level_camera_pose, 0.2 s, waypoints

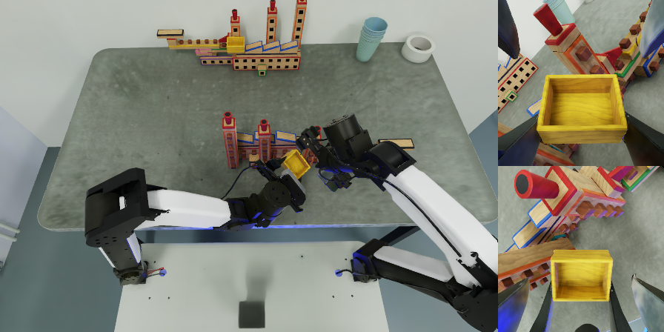R 142 637 363, -33 82 46, 61 56 -56, 83. L 101 685 364, 47 32 82, 61 55 -57, 63. Camera 823, -1 88 48, 100 1 0
R535659341467582546561556444083 L525671341547532582561555443063

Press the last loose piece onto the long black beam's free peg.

R534663342468583546562555444084 L525671341547532582561555443022
